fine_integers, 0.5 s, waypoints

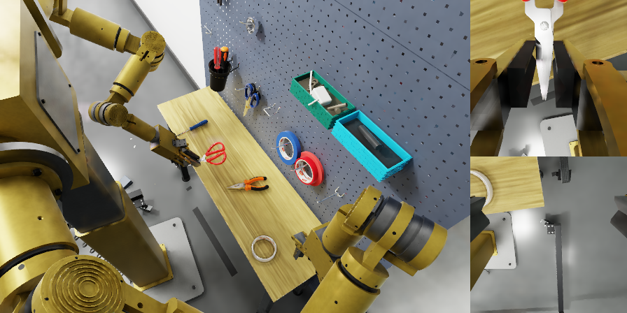R 424 -463 238, -1 -1 -100, 1 -100 1, 91. L 300 85 60, 51 -1 -86, -20 -97 -10, 14. Camera 198 -560 984, 22 54 -82, 93 -38 0
42414,-46342,23776,31349,94,-108,9094,29979,8459,6018,-29656,3425,-8136,1384

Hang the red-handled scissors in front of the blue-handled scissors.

42414,-46342,23776,31356,102,-113,9033,38141,13311,8422,-26653,3326,-12654,0
